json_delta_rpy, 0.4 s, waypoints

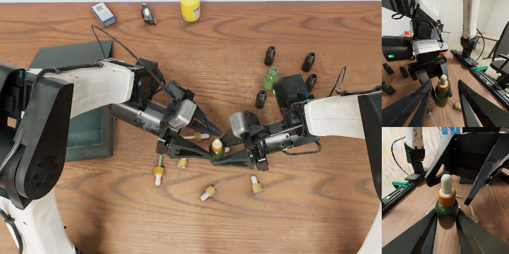R 248 -13 95, -22 94 -25, 97 23 -1, 31. L 249 -1 145, -33 -93 -17, -94 32 8, 47. Camera 6 -4 711, 44 7 -90, 5 -100 -5

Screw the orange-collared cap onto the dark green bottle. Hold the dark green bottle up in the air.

{"right": {"grip": 0.19}, "left": {"position": {"x": 8.0, "y": 31.9, "z": 18.6}, "rotation": {"roll": 1.3, "pitch": -5.1, "yaw": 5.3}, "grip": 0.59}}
